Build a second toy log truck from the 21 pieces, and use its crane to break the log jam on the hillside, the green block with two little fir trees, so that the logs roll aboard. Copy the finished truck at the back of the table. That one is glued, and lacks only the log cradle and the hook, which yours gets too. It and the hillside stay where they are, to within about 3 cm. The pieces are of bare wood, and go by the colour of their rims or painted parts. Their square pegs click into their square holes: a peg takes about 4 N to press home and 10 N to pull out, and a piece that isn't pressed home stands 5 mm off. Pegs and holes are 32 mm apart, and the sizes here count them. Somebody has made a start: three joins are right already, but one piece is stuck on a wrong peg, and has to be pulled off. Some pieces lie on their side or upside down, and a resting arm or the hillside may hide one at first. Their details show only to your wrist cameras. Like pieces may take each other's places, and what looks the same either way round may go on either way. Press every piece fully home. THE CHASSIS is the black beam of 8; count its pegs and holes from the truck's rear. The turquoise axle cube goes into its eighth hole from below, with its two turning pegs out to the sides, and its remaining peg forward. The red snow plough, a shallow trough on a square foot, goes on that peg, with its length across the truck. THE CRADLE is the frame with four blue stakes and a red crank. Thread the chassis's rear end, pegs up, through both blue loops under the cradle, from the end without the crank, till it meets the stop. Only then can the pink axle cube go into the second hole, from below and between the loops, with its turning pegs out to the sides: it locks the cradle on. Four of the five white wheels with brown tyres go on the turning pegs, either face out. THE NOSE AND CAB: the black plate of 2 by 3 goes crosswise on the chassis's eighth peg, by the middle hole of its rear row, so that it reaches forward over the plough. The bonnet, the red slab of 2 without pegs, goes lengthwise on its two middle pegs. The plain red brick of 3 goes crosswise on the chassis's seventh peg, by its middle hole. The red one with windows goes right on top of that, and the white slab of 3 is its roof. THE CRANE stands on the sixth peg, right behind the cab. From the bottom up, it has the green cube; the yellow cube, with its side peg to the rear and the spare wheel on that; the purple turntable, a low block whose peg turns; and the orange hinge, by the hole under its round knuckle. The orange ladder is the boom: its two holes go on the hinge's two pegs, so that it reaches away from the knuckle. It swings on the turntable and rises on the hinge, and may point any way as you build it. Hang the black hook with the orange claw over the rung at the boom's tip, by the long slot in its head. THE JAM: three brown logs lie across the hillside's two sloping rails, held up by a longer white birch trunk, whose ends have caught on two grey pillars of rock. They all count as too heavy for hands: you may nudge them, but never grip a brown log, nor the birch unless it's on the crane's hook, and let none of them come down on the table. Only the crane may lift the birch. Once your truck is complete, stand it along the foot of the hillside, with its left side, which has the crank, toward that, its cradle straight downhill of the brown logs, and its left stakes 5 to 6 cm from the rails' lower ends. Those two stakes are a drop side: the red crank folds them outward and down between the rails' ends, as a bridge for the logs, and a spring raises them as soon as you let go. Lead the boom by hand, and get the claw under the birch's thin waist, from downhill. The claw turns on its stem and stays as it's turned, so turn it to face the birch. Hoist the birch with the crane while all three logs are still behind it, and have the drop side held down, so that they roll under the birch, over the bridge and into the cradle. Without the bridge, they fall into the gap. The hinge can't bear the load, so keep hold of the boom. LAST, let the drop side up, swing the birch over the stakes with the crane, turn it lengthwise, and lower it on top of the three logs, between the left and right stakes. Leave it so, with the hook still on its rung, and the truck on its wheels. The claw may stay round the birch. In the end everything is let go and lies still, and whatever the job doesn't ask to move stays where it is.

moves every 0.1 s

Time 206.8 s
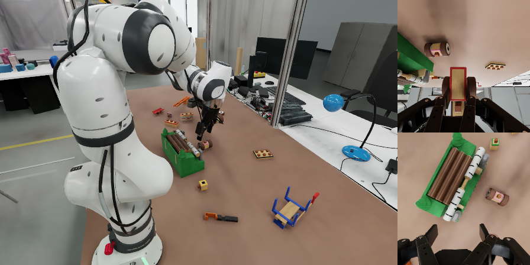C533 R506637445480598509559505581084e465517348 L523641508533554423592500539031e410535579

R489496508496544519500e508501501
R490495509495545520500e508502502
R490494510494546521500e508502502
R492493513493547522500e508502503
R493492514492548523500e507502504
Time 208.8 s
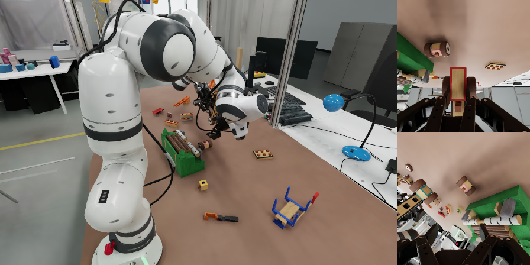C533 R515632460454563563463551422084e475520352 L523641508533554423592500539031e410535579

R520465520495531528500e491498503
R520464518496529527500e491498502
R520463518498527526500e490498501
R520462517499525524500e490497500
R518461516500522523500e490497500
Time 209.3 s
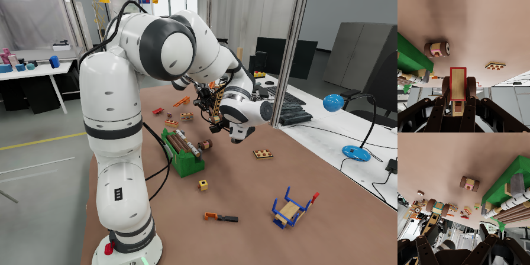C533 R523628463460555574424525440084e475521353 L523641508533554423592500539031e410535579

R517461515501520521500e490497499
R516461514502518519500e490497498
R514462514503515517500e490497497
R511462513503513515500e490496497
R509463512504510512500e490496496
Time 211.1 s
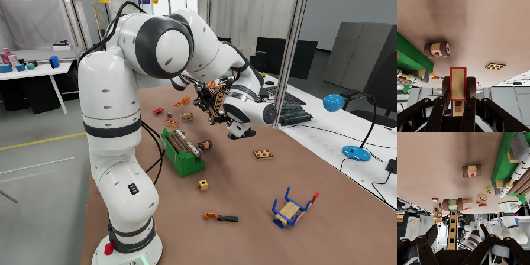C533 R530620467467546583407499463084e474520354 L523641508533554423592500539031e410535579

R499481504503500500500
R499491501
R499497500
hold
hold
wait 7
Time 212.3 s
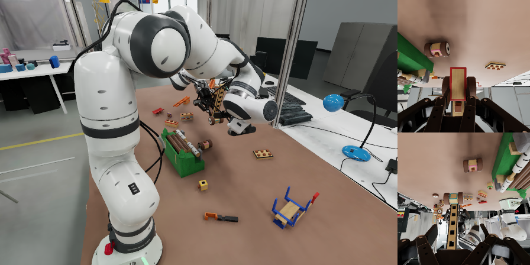C533 R530616468467544584407500463084e472520353 L523641508533554423592500539031e410535579

R498506507500500500470
R498509515500500500470
R497516528500500500472
R499523539499500499482
R502523539499500498492
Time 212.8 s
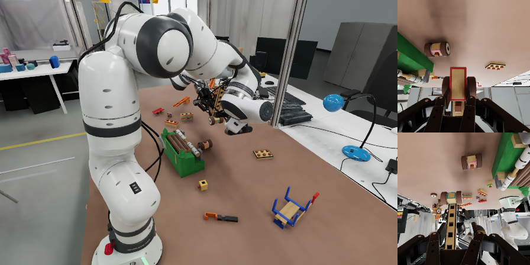C533 R528618473466543584407498463053e474521356 L523641508533554423592500539031e410535579

R504525542
R506523540
R507521537
R507519533500501497500
R507517528500501497500
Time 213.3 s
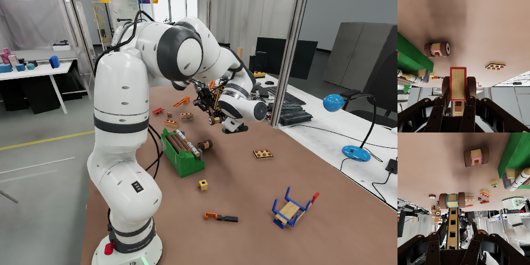C533 R526624484466543583407497463053e479525363 L523641508533554423592500539031e410535579

R507514524500500497500
R507512521501500497500
R507511519501500497500
R507510517501500497500
R506510516500500496500
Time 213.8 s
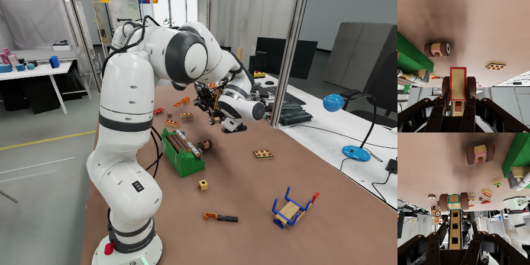C533 R526626489465543583407497463053e481527367 L523640508533554423592500539031e410535579

R506510516500501496500
R505510515500501496500
R505509512500500497500
R505508509500500497500
R506507508501500497500
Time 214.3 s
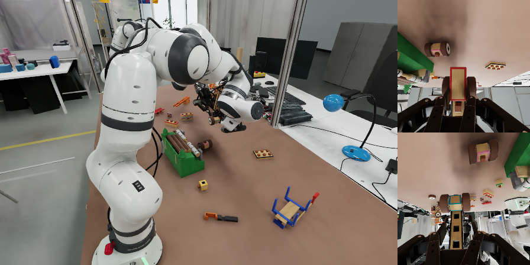C533 R526628492466543583407497463053e482528368 L523640508533554423592500539031e410535579

R506506507501500497500
R506505506501500497500
R505505506500500497500
R505505506500500497500
R505505506500500497500
R505505506500500497500
R505505506500500497500
R504505505
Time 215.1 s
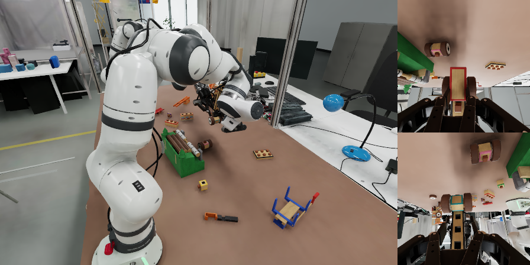C533 R527628493467544583407498464053e482529369 L523640508533554423592500539031e410535579

R504504503
R503503501
R503502499
R502501499
R502500499
R502500499
R502500499
R502500498
R502500498
R502500498
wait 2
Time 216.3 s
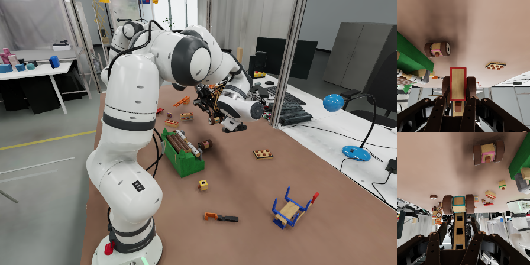C533 R528629494467544583407499464053e483529370 L523640508533554423592500539031e410535579

hold
hold
hold
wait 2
R496503506
R494506513501499500500
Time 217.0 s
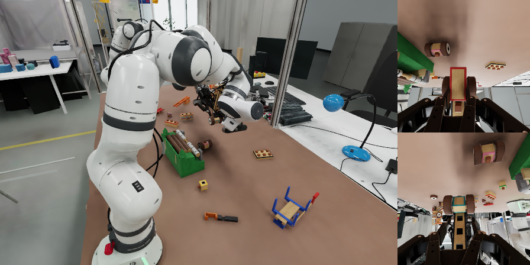C533 R527629494467544583407500463053e483530370 L523640508533554423592500539031e410535579

R492509519
R493509522502500500500
R496508520
R497507518
R498505516502501499500
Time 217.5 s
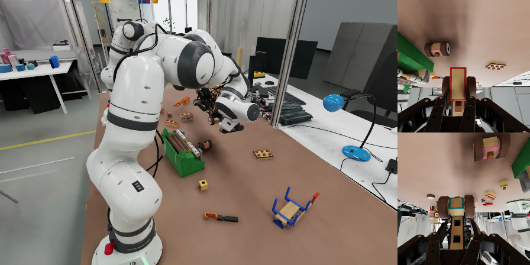C533 R525632499466543584408500462053e485532373 L523640508533554423592500539031e410535579

R498504515
R499503512
R499503512
R498503512501500500500
R499502510
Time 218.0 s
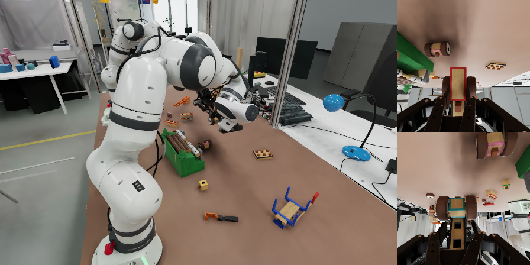C533 R524633502466542584408501462053e486534375 L523640508533554423592500539031e410535579

R499502509
R499502509
R499501508
R499500507
R499500505
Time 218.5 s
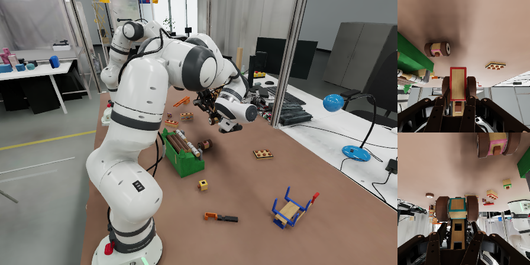C533 R524634503465542584408501461053e486535376 L523640508533554423592500539031e410535579

R499500504
R499500503
R500500503
R501500502
hold
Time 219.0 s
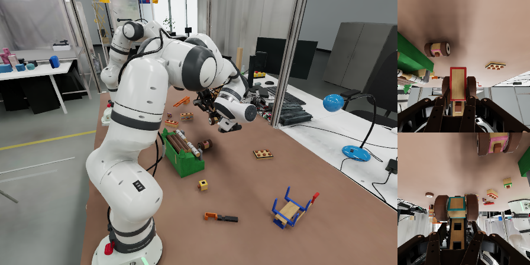C533 R523634504465541584408501462053e486535376 L523640508533554423592500539031e410535579

hold
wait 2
R501501501500501500460
R501501501500500500460
R500501500500500500460
R500500500500500500460
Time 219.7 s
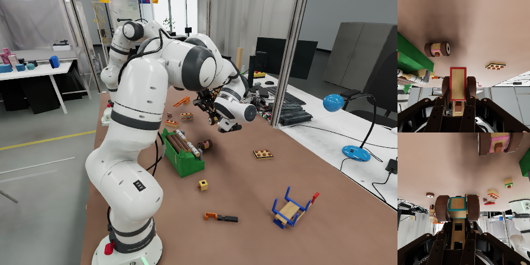C533 R524634505466541585407501462032e486535376 L523640508533554423592500539031e410535579

R500500500500500500468
R500500500500500500468
R500500500500500500468
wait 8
R500501498 L500499500
R501501497 L500499501
R501502495 L499498501
R502502494499501500490 L499498502
R502503492 L499498503501499500490
R503504491 L498497503
R503504490 L498497504
R503505488 L498497505
R504505487498501499490 L498497505
R504506486 L498497505
R504506485 L497497506
R505507485 L497496506
R505507484 L497496506
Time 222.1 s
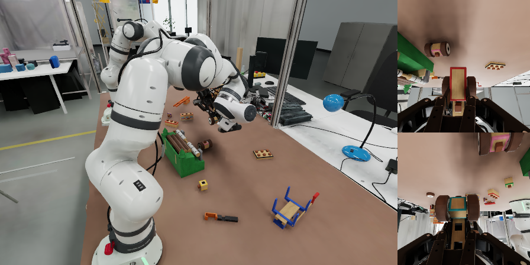C533 R524634505466541585407501462032e486535376 L522640508533554423592500539031e409535579

R506508483 L497496507
R506508482 L497496507
R506508481 L497496507
R507509480498502499490 L497496507
R507509479498502499490 L497496508
R507510478497502499490 L497496507
R507511477497501499490 L497498506
R508512477496501499490 L498498506
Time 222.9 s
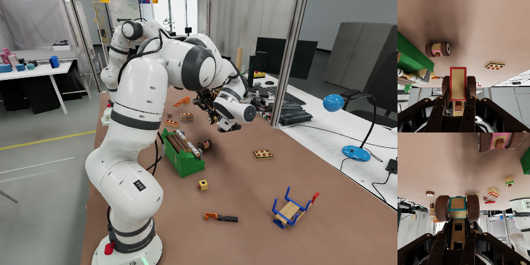C533 R523633505466540585407501462032e486535377 L522639509533555423592499539031e408534579

R509512476496502499490 L498499505
R509512476496502499490 L499499505
R509512476496502499490 L499499505
R509512476496502499490 L499499505
R509512476496502499490 L499499505
R509512476496502499490 L499499505
R509512476496502499490 L499499505
R509512476496502499490 L499499505
R509512476496502499490 L499499505
R509512476496502499490 L499499505
R509512476496502499490 L499499505
R509512476496502499490 L499499505
R500500500500500500490 L500500500
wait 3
R501502498 L501502498
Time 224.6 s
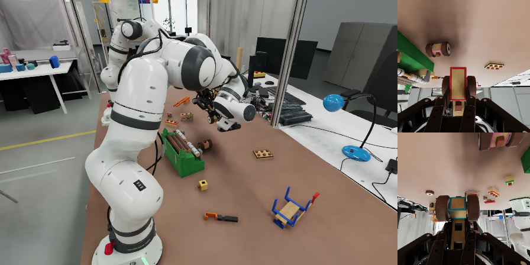C533 R523633506466539585407501462032e485535377 L522639509533555423592499539031e408534579

R502502498 L501502498
R502502498 L501502498
R499501497497500499490 L499501497497500499490
R497499497495500498490 L497500496495500498490
R492496496490500496490 L492497494491500496490
R487492494485500494490 L488493491486501494490
R483487493481500493490 L485488489482501493490
R481483492480500492490 L482485488480502491490
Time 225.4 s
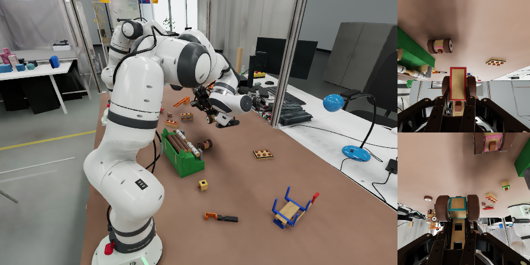C533 R520632506467552579408501461032e482533376 L519639509536545418592500540031e408534581

R479482491479500491490 L481483486479502491490
R478482490480500492490 L480483485480501490490
R483486490485500494490 L484486486485501492490
R484488489487500494490 L485488486486501493490
R486490489488500495490 L487489486488501494490
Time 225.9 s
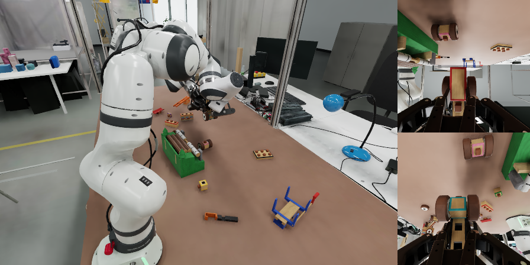C533 R514628506472569567408501460032e475529375 L513635507539525411592501540031e407533584

R487490489488500495490 L488489486488501493490
R488492490489501495490 L490491486489501494490
R490493490490501495490 L491491487489501494490
R491494491490501495490 L492492487490501494490
R492494491491500496490 L494493487490501494490
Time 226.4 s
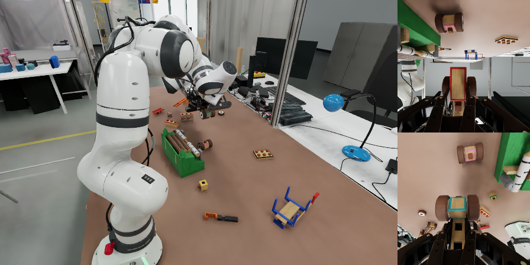C533 R509625505475577558408500460032e471527374 L509633506539515409592502540031e408534586

R494495491492500496490 L495494488491501494490
R495496492493500497490 L497495489492501495490
R497497492495500497490 L498496489493501496490
R499498492496500498490 L500496490495500496490
R500498493497500499490 L501497490495500496490
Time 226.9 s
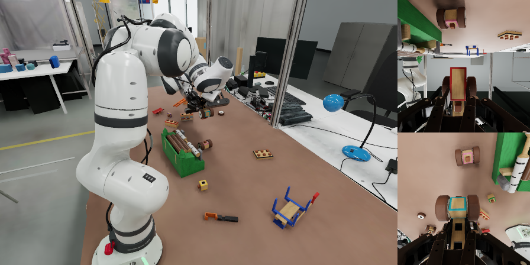C533 R508625505477581555408501460032e470527373 L508632505539510409592501539031e408534587

R500498493 L501496491496500497490
R500498493 L501496491496500497490
R500498493 L501496491496500497490
R500498493 L501496491496501497490
R500499493 L501497491496501497490
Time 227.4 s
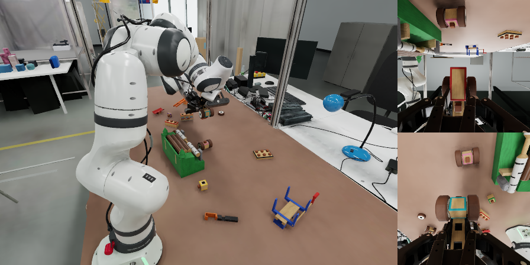C533 R508624504477581554408500461032e470527373 L508632505539509409592501540031e408534587

R500499494 L501497492496500497490
R501500494 L502498492497500497490
R501500495 L502499493497500497490
R501501495 L502499493497500497490
R501501495 L502499493497500497490
R501501495 L502499493497500497490
R501501495 L502499493497500497490
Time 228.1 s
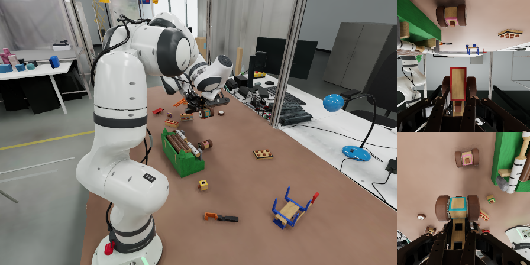C533 R508624504477582553408500460032e469526373 L508632504540508409592501540031e409534587

R500501495 L501499494497501497490
R500500496 L501499495498501498490
R501500497 L502498496
R501500498 L502498496
R501500498 L502498497
L501498497
L501498497
L501498497
L501498497
L501498497
L501498497
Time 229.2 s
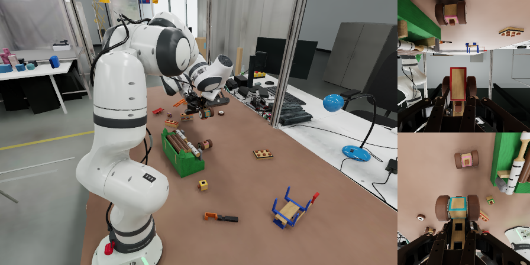C533 R508624503477582553408500460032e469526373 L508632503540506408592501540031e410535587

L501499498
L501499498
hold
R500500500 L500499501
R500500499 L499499502
R501500498 L499499503
R501499497499500499490 L498499504500499500490
R502499496499502499490 L498499506
R502499495499503499490 L497500507
